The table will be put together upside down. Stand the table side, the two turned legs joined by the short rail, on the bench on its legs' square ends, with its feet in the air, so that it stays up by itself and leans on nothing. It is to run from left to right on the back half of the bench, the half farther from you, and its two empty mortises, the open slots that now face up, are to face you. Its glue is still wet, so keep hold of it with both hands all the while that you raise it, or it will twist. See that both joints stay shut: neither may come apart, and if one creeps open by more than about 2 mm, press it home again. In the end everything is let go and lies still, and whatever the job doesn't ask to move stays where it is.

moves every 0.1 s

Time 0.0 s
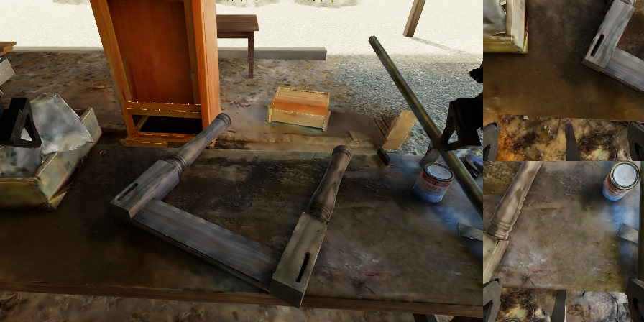C539 R588566342498588548600503498089 L411564342500588547600499502090

R493505502498501500500 L505504508499502500500
R486509505496503501500 L510509515498503500500
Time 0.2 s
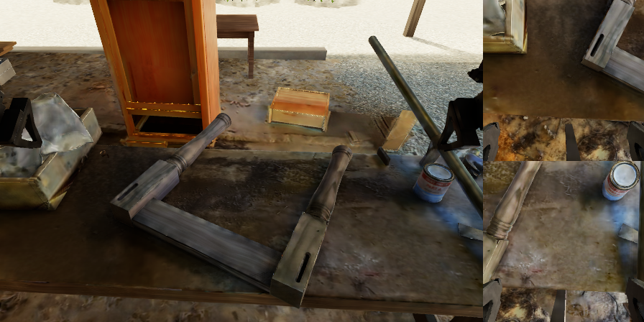C539 R587566342498588547600503499089 L412565343501589546600499501090

R477516508493505502500 L516515526497505501500
R473521510491508502500 L519518534497505501500
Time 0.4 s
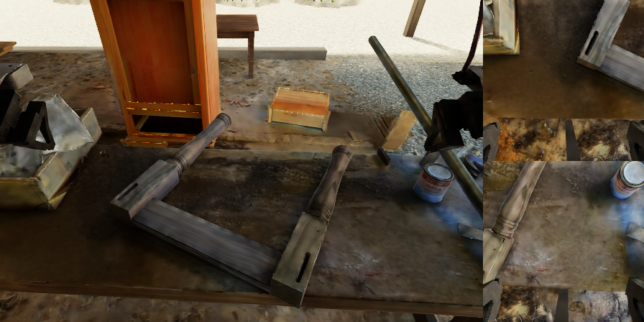C539 R582568343497590544600504499089 L415568346503590543600499496090

R475523510490510502500 L518517536498505501500
R475523510491511502500 L517516537499504502500
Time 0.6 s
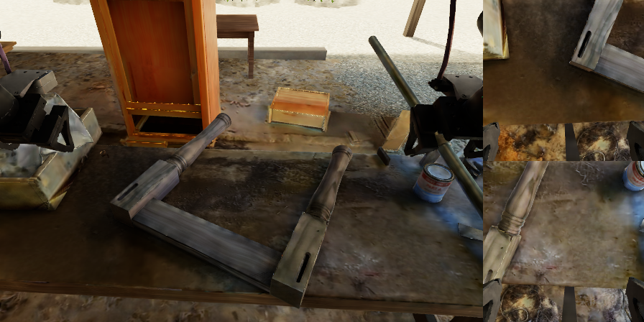C539 R577572345497592539600505497089 L419572351505592539600498492090

R476523510491512502500 L517514538500504502500
R476522509491512501500 L518511539501505502500
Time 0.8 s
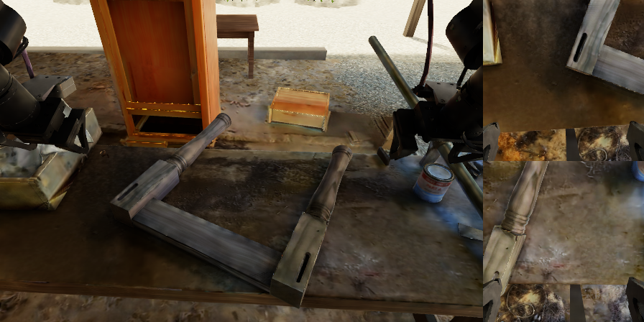C539 R573576346497594534600505493089 L422576356505593536599499489090

R475523510491512501500 L518511540501505501500
R475522511491512501500 L518513540500505501500
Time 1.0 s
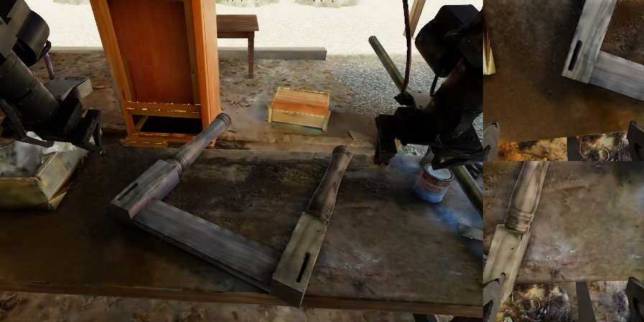C539 R568580347498596528599505489089 L425579361506594534599499485090

R476520511492512501500 L518513538500505501500
R476519511493512502500 L519515538499506501500
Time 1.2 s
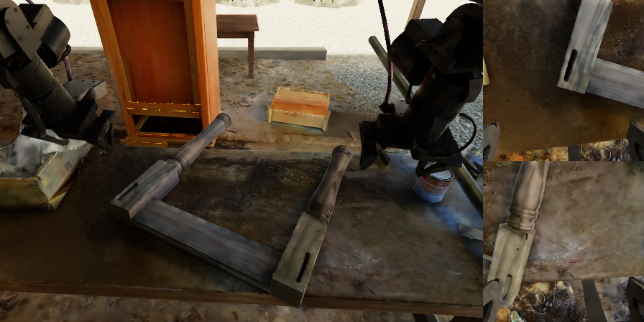C539 R564584349499597523599505484089 L428582367506595532598499482090

R475518511493512502500 L520516537499506501500
R475517511494511502500 L519516536499506501500
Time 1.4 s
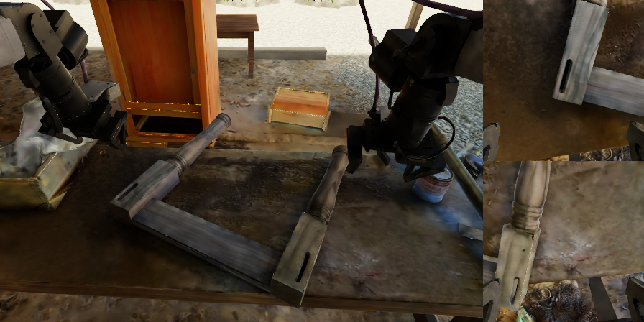C539 R560588350499598518598505480089 L431586372507595530598499479090

R474519512494511501500 L520519535499507502500
R473521511493510502500 L520520535499507502500
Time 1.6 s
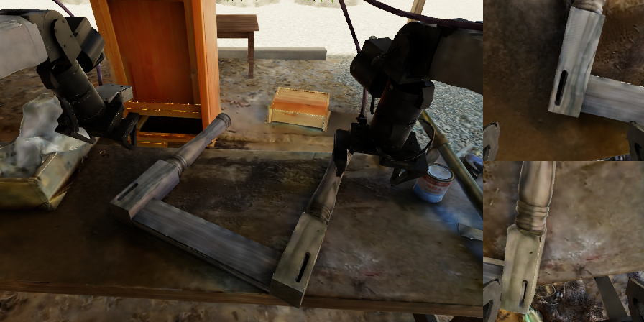C539 R556592351499599514597504476089 L434589377507596528597499476090

R474521510493510502500 L519520534499508502500
R474522510493510502500 L518522533498508502500
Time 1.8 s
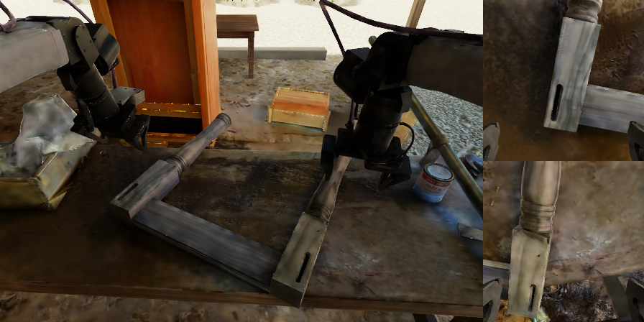C539 R552596353500600509596503472089 L438593382508596526596500473090

R474524509492510503500 L518525532498508502500
R474524508492509503500 L518525530497508501500
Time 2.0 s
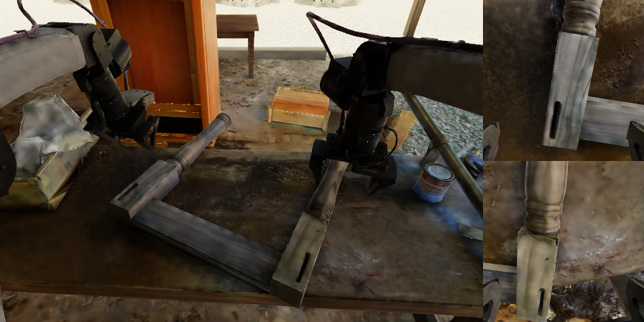C539 R548600354499600505595502468089 L440597388508597525595500470090

R476526506492509503500 L517529526496509502500
R479525504492508503500 L515528521496508502500
